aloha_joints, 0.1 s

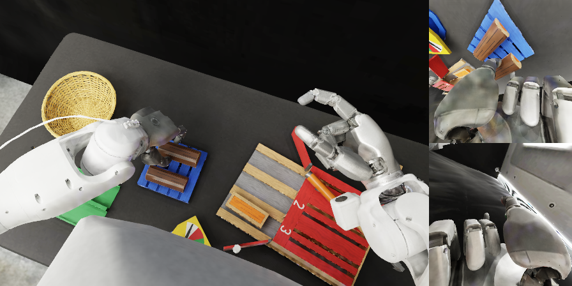R joints 92 -58 -18 103 -14 -7 28, 454 -59 358, -8 98 17, -94 -13 32, 50, tips -49 -67 197, -47 -128 196, -21 -78 98, -2 -81 93, 17 -87 81. L joints 32 -44 45 97 -133 29 -15, 430 181 62, -2 -5 -100, 100 0 -2, 36, tips -46 78 196, -45 123 195, -19 78 100, 0 81 94, 19 84 83. Camera 197 -11 842, 34 12 -93, 34 -94 0
[0.553, -0.768, 0.789, 1.692, -2.314, 0.507, -0.258, 0.37, -0.046, 0.078, 0.196, -0.045, 0.123, 0.195, -0.019, 0.078, 0.100, 0.000, 0.081, 0.094, 0.019, 0.084, 0.083, 1.608, -1.020, -0.315, 1.793, -0.244, -0.124, 0.489, 0.53, -0.049, -0.067, 0.197, -0.047, -0.128, 0.196, -0.021, -0.078, 0.098, -0.002, -0.081, 0.093, 0.017, -0.087, 0.081]

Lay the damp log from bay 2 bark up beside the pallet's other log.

[0.560, -0.775, 0.787, 1.685, -2.335, 0.523, -0.257, 0.18, -0.047, 0.077, 0.196, -0.045, 0.123, 0.195, -0.019, 0.078, 0.100, 0.000, 0.081, 0.094, 0.019, 0.084, 0.083, 1.608, -1.020, -0.315, 1.793, -0.244, -0.124, 0.489, 0.55, -0.049, -0.067, 0.197, -0.046, -0.127, 0.196, -0.021, -0.078, 0.098, -0.002, -0.081, 0.093, 0.017, -0.087, 0.081]
